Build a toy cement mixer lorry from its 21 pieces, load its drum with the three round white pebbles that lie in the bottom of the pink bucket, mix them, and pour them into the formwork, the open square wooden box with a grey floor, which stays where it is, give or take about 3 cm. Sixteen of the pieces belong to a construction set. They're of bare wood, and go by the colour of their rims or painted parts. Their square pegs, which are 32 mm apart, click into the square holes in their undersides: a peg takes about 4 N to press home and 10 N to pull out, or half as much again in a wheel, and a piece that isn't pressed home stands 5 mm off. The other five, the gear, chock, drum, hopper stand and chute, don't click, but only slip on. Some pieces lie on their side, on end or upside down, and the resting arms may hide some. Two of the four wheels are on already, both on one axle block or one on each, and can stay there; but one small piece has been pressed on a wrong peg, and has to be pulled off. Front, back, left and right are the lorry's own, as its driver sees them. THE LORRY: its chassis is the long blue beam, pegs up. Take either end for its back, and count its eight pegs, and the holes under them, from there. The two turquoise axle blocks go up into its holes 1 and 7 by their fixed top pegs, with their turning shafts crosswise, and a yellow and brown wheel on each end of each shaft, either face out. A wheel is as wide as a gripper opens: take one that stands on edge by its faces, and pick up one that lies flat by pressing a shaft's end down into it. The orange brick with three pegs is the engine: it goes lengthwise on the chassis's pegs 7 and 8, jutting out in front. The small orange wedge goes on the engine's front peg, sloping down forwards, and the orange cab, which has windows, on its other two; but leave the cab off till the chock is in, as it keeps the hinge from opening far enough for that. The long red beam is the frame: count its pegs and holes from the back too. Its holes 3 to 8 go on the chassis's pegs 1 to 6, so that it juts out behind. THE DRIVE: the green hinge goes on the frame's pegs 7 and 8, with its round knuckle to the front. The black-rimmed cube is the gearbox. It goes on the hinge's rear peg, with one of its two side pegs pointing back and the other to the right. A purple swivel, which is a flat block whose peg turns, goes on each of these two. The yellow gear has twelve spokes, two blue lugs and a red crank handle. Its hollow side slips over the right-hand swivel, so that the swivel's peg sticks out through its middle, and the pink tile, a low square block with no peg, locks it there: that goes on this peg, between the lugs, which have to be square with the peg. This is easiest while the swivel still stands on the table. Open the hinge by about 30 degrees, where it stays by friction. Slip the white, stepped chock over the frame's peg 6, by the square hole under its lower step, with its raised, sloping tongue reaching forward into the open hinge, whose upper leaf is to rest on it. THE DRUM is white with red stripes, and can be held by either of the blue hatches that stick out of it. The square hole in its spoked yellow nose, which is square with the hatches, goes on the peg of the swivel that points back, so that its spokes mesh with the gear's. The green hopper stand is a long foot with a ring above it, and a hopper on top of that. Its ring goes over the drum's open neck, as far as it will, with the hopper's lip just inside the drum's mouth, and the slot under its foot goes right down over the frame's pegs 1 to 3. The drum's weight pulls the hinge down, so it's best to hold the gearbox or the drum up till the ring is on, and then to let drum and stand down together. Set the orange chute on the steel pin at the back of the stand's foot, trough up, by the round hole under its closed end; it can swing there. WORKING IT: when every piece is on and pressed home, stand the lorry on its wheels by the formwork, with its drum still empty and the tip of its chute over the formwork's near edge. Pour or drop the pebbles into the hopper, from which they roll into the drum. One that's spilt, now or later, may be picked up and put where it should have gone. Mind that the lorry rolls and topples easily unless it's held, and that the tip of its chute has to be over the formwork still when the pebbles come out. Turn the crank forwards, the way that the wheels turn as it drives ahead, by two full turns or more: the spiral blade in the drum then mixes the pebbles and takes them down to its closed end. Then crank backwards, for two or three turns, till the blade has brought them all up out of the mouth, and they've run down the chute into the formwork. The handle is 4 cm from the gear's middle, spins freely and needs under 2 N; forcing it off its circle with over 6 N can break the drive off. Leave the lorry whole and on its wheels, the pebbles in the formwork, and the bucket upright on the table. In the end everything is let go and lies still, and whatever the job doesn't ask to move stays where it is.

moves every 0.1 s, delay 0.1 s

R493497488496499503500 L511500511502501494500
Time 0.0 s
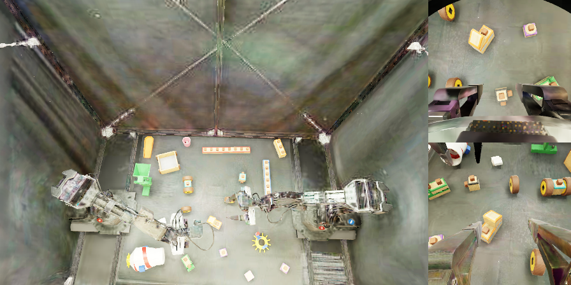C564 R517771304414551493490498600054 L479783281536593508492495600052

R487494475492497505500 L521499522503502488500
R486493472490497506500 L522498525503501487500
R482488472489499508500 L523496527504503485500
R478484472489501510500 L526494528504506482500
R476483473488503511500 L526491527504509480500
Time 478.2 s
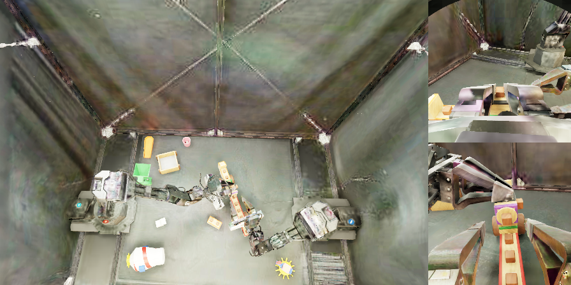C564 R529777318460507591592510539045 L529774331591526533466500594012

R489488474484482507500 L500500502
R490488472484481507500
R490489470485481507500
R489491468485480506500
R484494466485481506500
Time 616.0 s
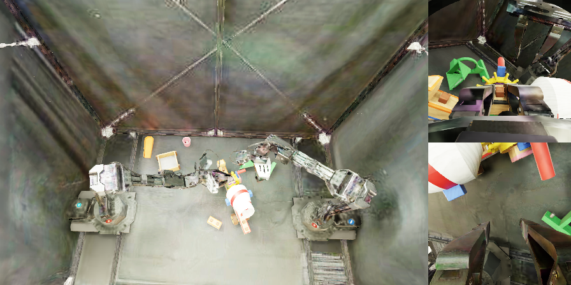C564 R553763337492595470505530595034 L526770340595522521470554579012

R522511521514516494500 L501498499
R522517523515516494500
R521525522515514495500
R520530522515513496500 L501498499
R517525516511510497500
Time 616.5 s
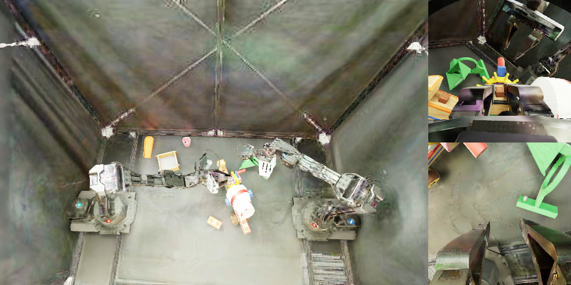C564 R561771348496600496532505595034 L526770340595522521470554579012

R518526516511509498500 L501498499
R520528517513509499500
R519526515512508499500
R518525514511507499500 L501498499
R517525512510506500500
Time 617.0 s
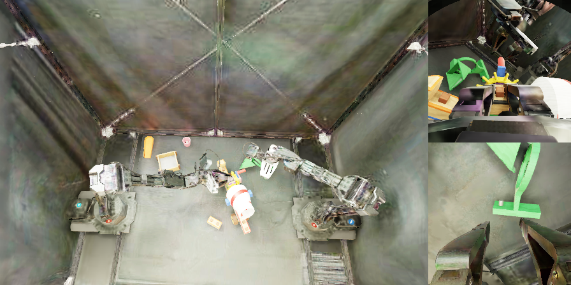C564 R567781355497599512543491590034 L526770340595522521470554579012

R516524510509505500500 L501498499
R514518507508503500500
R510515504505502500500
R508514502503501499500
R507513501
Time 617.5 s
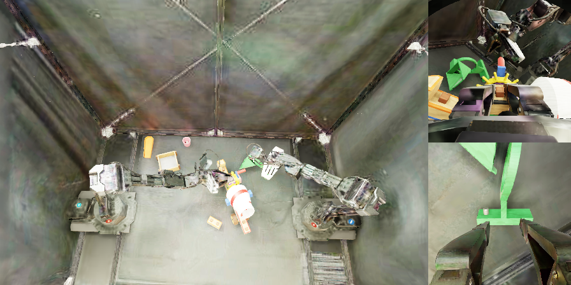C564 R570789360496597524548481586034 L526770340595522521470554579012

R508515500501501498500
R508515500 L501498499
R507514500 L501498499
R507514499500501498500 L501498499
R507513499 L501498499
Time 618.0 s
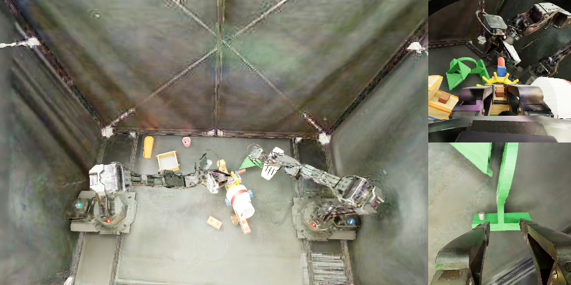C564 R571792361496597526549479585034 L526770340595522521470554579012

R506511497
R506508497
R506506496 L501498499
R506506496 L501498499
R506506496 L501498499
R505506497
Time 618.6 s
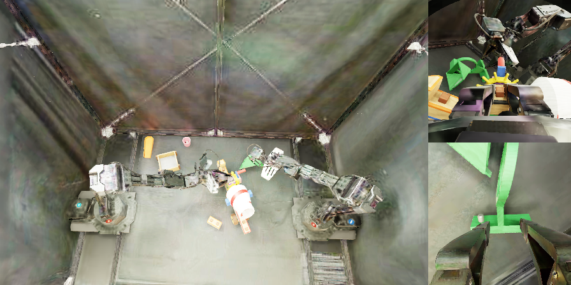C564 R571794361497597526549479585034 L526770340595522521470554579012

R504504497 L501498499
R502503498
R501502499 L501498499
L501498499
hold
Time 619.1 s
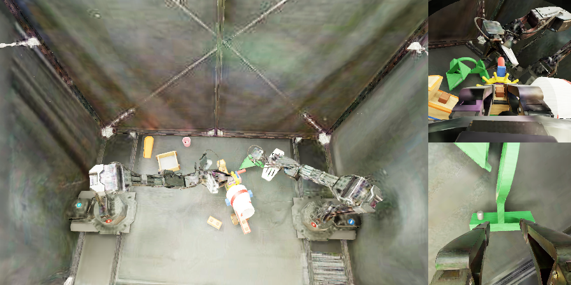C564 R573795361498597525549479585034 L526770340595522521470554579012

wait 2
R498504500501501501500
R497508500503501502500 L501498499
R498512501 L501498499
R498511502
R499509502
R499508502
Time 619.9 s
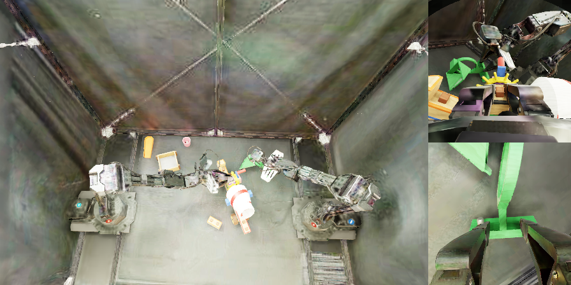C564 R572799361497596528550477584034 L526770340595522521470554579012

R499508503
R500508503
R500508502 L501498499
R501505502 L501498499
R502502501 L501498499
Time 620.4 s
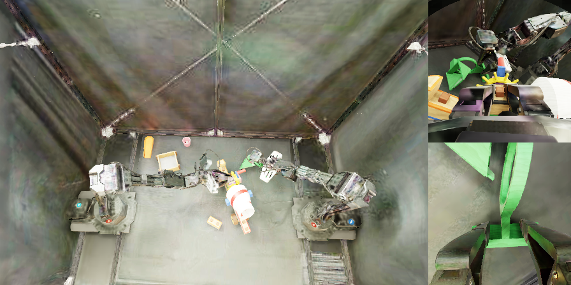C564 R571802362496596528550477584034 L526770340595522521470554579012

R502500501 L501498499
R502500501
L501498499
L501498499
hold
L501498500
hold
L501498499
hold
L501498499
hold
R500500500500501500466
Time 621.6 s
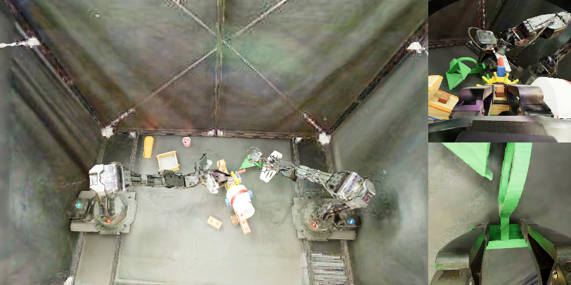C564 R572803362497596528550477584034 L526770340595522521470554579012

R500500500500501500466 L501498499
R500500500500500500480
R500500500500500500493 L501498499
R500500500500500500493 L501498499
R500500500500500500493
L501498499
L501498499
hold
L501498499
L501498499
L501498499
L501498499
L501498499
hold
R498485500501499501493
R495471501
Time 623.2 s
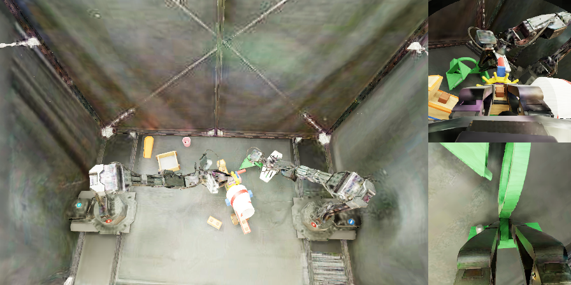C564 R572802362497596528551477583009 L526770340595522521470554579012

R486463506506497506493
R476461513510496511493 L501498499
R469463515513494514493
R463464515515492516493 L501498499
R461463513516491518493 L501498499
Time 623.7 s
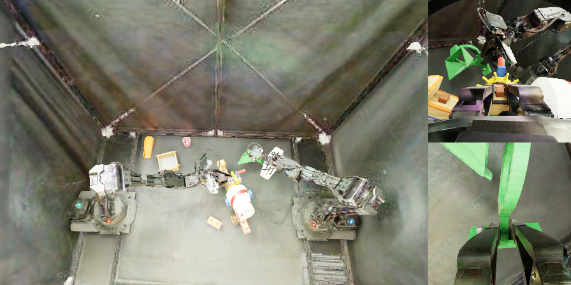C564 R566790366485591538549474583009 L526770340595522521470554579012

R461461511515492519493 L501498499
R462460508515492519493
R463459505514491518493
R464457501514490518493
R466456499513490519493
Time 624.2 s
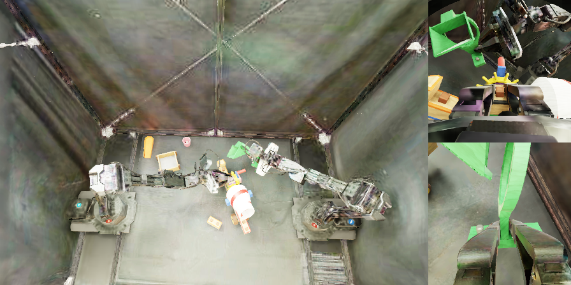C564 R551776370458575552547469583009 L526770340595522521470554579012

R467454495513490519493 L501498499
R469454492513490518493
R469453485512489519493
R470453480511488519493
R473455472508488520493
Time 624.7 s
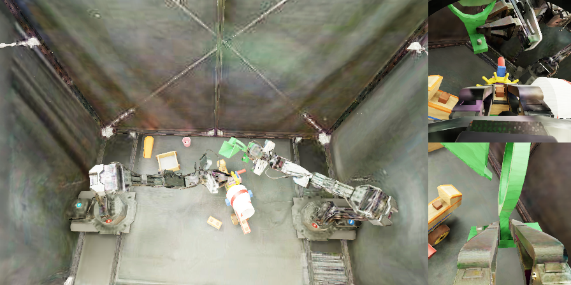C564 R539758367434551555543466583009 L526770340595522521470554579012

R474458464506487520493 L501498500
R477460459504486520493 L501498499
R480461456503486520493
R484461454502486520493
R486461453501486520493
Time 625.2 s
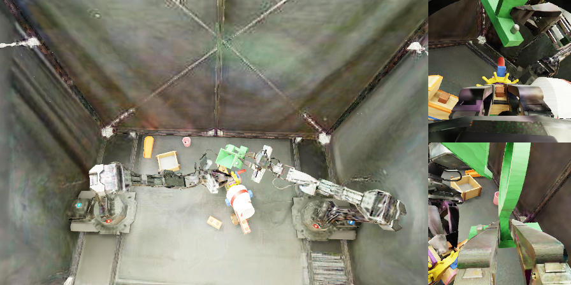C564 R530742351414526543536471589009 L526770340595522521470554579012

R491461453500486520493 L501498500
R494462452500485520493
R498463452499485519493
R500463451500484519493
R504465451499484518493
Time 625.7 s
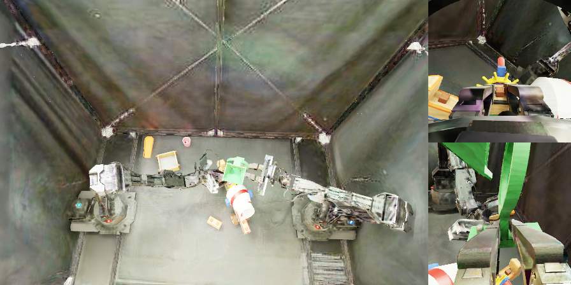C564 R528727332403501524523479595009 L526770340595522521470554579012

R508466451499484518493
R512467453498484518493
R514468453497483517493
R516471458497484516493
R517475461498485514493 L501498499
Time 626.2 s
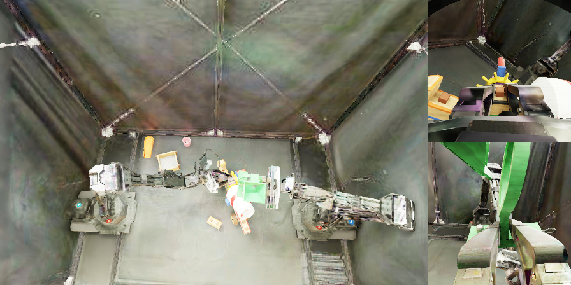C564 R532715314402478504508484598009 L526770340595522521470554579012

R514481469498489511493
R516481470498488511493
R519481469497487512493 L501498499
R517484474497489510493 L501498499
R514495474497488507493
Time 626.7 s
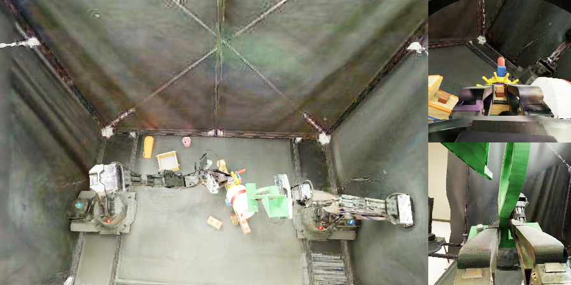C564 R540705300409460486491486599009 L526770340595522521470554579012

R512503474496487505493 L501498499
R506519478496489501493 L501498499
R499531482497491496493 L501498499
R495536487497493494493
R495538489497493493493 L501498499
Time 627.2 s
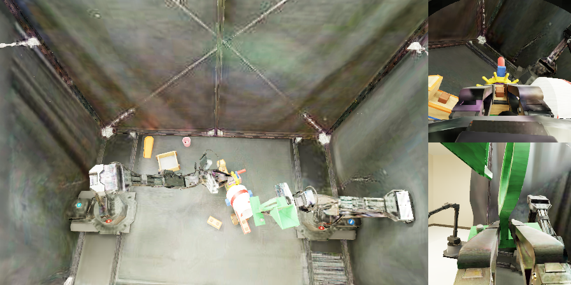C564 R543714292412459476478491597009 L526771340595522521470554579012

R497541489497493492493 L501498499
R498542488497494491493 L501498499
R498528492498496494493 L501498499
R501527491497495494493 L501498499
R503534491497495493493 L501498499
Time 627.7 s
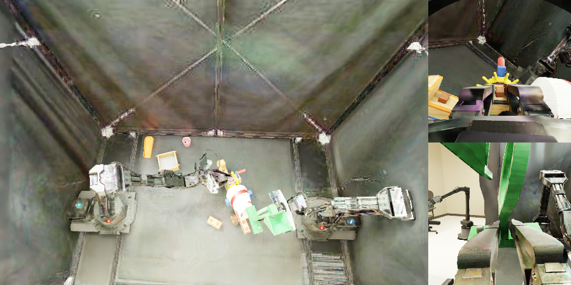C564 R543728288410467470470496595009 L526771340595522521470554579012

R505541488497494491493 L501498499
R504527491498496494493 L501498499
R506527491497495494493 L501498499
R510532489497495493493
R512538487496494491493 L501498499
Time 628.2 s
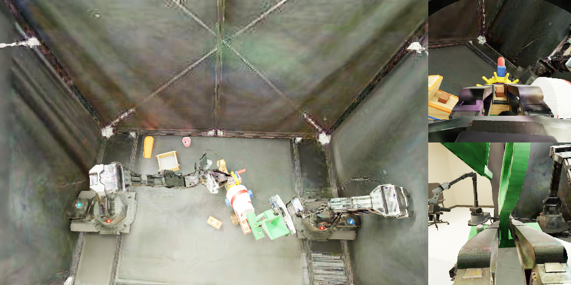C564 R546742284409476465464504593009 L526771340595522521470554579012

R508527491497496493493 L501498499
R510526492497496493493
R513532491496496490493 L501498499
R514531490496495490493 L501498499
R498530498496498487493 L501498499
